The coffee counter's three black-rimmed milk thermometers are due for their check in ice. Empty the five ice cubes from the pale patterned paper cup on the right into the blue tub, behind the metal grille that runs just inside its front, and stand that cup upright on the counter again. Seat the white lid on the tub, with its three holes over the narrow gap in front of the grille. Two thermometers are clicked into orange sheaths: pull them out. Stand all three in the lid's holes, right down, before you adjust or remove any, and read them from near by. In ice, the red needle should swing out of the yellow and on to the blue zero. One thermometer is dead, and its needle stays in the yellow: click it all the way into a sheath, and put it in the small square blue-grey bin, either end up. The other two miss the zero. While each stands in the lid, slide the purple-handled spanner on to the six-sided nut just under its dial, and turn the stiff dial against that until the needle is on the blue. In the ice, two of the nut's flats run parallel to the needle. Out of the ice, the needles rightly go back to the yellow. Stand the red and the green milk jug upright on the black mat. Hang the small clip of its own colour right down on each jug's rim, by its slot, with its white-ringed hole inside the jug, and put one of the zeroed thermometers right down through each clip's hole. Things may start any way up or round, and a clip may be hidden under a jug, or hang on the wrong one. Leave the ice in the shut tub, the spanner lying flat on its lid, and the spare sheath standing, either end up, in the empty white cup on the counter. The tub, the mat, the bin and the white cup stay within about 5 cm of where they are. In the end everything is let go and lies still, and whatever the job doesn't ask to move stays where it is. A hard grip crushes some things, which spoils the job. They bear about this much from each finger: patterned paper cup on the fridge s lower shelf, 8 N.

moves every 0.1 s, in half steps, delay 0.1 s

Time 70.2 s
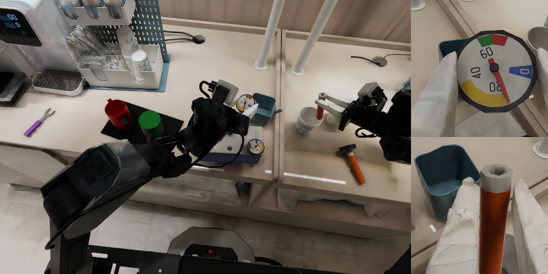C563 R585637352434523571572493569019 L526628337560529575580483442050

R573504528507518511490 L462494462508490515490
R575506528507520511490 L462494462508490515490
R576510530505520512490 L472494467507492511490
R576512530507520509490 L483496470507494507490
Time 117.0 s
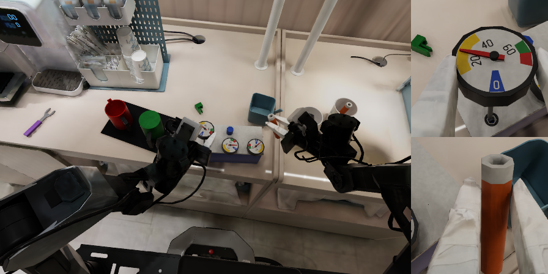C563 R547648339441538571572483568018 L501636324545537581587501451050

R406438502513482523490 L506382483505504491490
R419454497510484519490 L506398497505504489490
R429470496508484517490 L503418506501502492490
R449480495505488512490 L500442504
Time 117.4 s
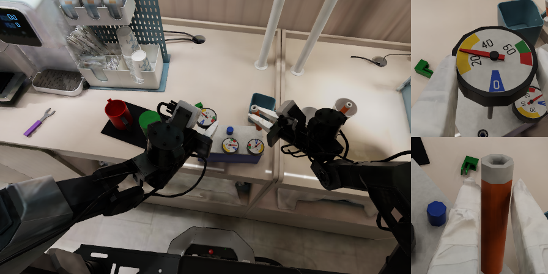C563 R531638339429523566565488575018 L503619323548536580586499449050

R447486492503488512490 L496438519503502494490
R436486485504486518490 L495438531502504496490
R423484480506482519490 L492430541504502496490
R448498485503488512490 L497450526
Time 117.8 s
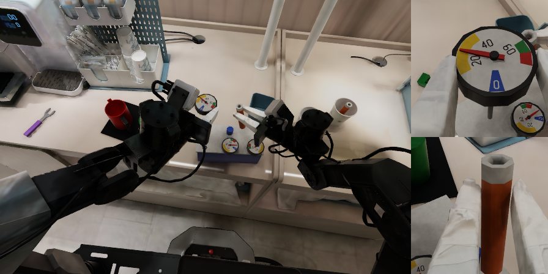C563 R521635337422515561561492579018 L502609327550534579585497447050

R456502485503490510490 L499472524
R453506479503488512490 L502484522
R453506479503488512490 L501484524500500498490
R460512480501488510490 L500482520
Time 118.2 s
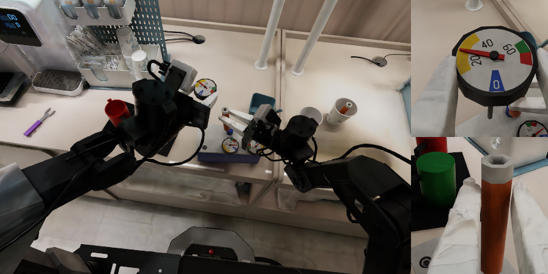C563 R510634334416505554554495584018 L502604332551533579585496447050

R470508485501490508490 L500486516
R477504488501494506490 L501490512
R485502494 L501492506
R494500497 L504498502
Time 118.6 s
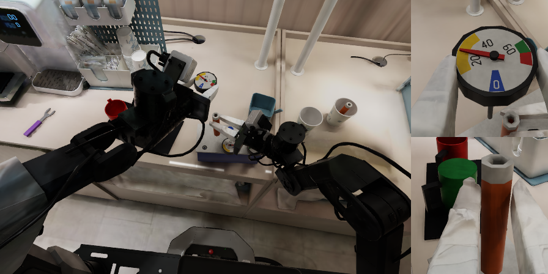C563 R505637331413503550550498587018 L502602334551533579585496447050

L508502497
L512508495
L513510493
L515510492
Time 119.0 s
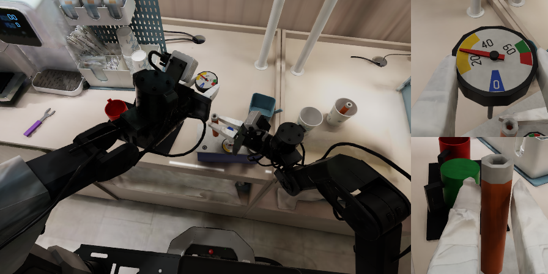C563 R505637331413502550550498587018 L503603334551532580585496447050

L512506495502502498490
L508500495
L504498496
L504496496
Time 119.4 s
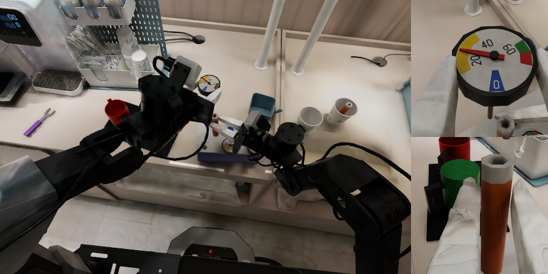C563 R505636331413502550550498587018 L504605334551532580585496447050

L504494496
L504494496
L504496498
hold
hold
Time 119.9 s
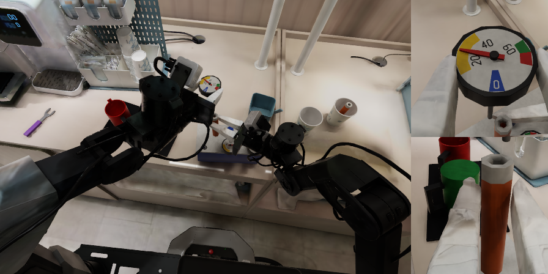C563 R505636331413502550550498587018 L505605334552532579584496447050

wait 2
L504500496498500498490
L505500489
L505502489
L505500489
L507498489498498500490
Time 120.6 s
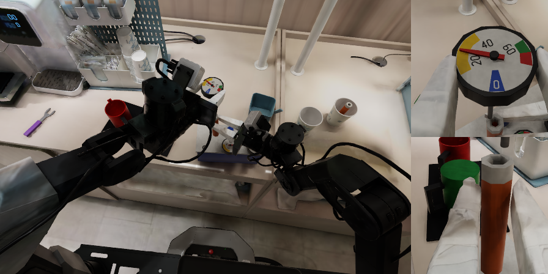C563 R505636331413502550550498587018 L506605332552532579584494447050

L505498491
L502496496
hold
L498504500
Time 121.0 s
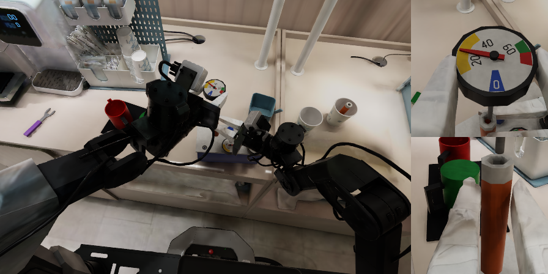C563 R505636331413502550550498587018 L507605331552533579585494447050

L498510500
L500514500
L498514500
L500514500
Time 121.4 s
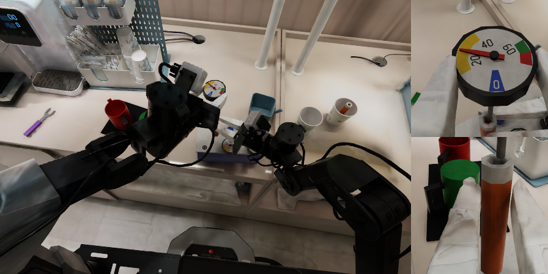C563 R505636331413502550550498587018 L507606331552532579585494447050

L500516500
L500514500
L500518500
L500522500
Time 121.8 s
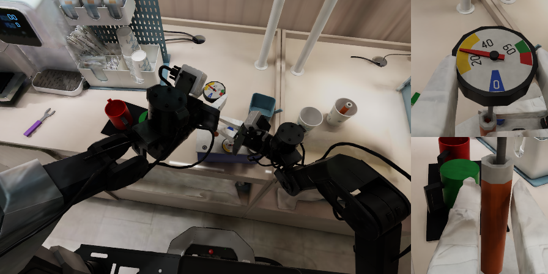C563 R505637332414502550550498586018 L507607331552531580585494447050

L500522500
R500496498 L500526500
R500494498 L500528500
R498494498 L502530500
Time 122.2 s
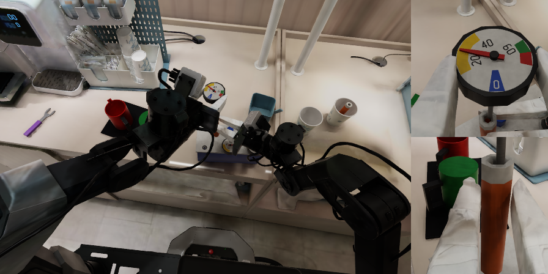C563 R506638332414503551551498586018 L507608331552529580585493447050

R498492496 L502526500494500505490
R498492496 L500500500500500500490
R498492496
R498494498 L500504500
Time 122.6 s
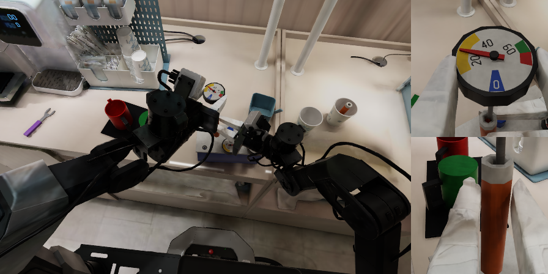C563 R506637332414503551551498586018 L507608331552529580585493447050

R498496498 L500508500
L500510500
L500508500
L500496500
L498484500
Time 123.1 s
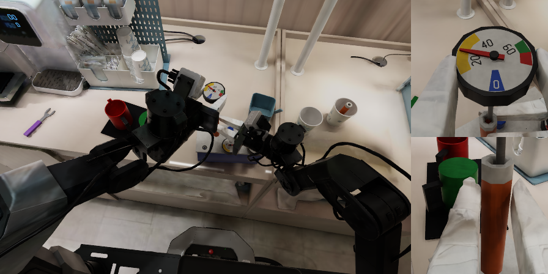C563 R506637332414503550550498586018 L507607331552529580585493447050

L496476500
L496470502
R502504502 L492468505500500500490
R502508502 L488470505
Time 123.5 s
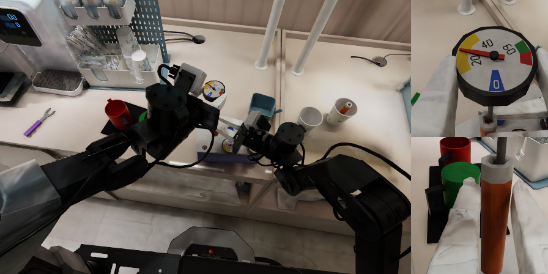C563 R505635331413501549549497587018 L507605331552532579585494447050

R504512504 L485474510500500502490
R505512506 L481478510
R505512506 L487478507
R502508504 L490490503
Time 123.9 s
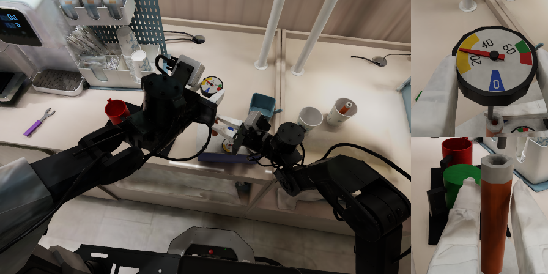C563 R505635331413501549549497587018 L505603332551534579585495447050

R502506502 L494498501502500500490
R502504502 L494500503
L494498503
L494492503
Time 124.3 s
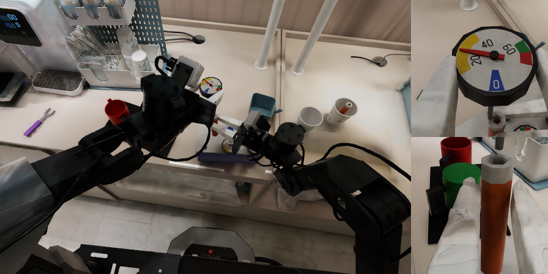C563 R505635331413501550549497587018 L505605332552534578584495447050

L494490503
L494490503
L496492502
L496492500
L496492500
